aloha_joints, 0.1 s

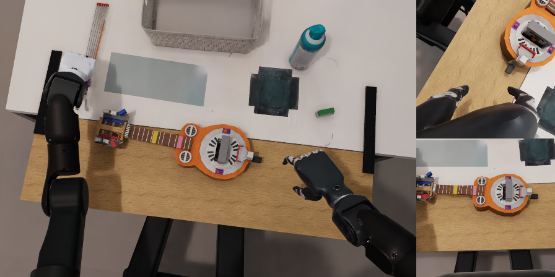R joints -105 -69 134 -17 24 6 -18, 413 -221 151, -10 34 -93, 86 51 9, 57, tips -17 85 170, -16 161 178, -33 104 137, -39 104 115, -53 104 115. L joints -62 20 11 48 100 -19 -50, 605 343 81, -24 -5 -97, 97 -9 -23, 29, tips 42 107 148, 41 163 146, 50 116 106, 63 116 91, 86 113 82. Camera 297 -33 1038, 20 3 -98, 14 -99 0
[-1.074, 0.346, 0.199, 0.836, 1.738, -0.333, -0.875, 0.49, 0.042, 0.107, 0.148, 0.041, 0.163, 0.146, 0.050, 0.116, 0.106, 0.063, 0.116, 0.091, 0.086, 0.113, 0.082, -1.829, -1.200, 2.332, -0.289, 0.411, 0.102, -0.312, 0.86, -0.017, 0.085, 0.170, -0.016, 0.161, 0.178, -0.033, 0.104, 0.137, -0.039, 0.104, 0.115, -0.053, 0.104, 0.115]

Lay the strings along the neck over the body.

[-1.073, 0.346, 0.194, 0.838, 1.748, -0.332, -0.873, 0.55, 0.042, 0.108, 0.148, 0.041, 0.162, 0.145, 0.050, 0.116, 0.106, 0.063, 0.116, 0.091, 0.086, 0.113, 0.082, -1.829, -1.200, 2.332, -0.289, 0.411, 0.102, -0.313, 0.91, -0.017, 0.085, 0.169, -0.016, 0.160, 0.178, -0.033, 0.104, 0.137, -0.039, 0.104, 0.115, -0.053, 0.104, 0.115]
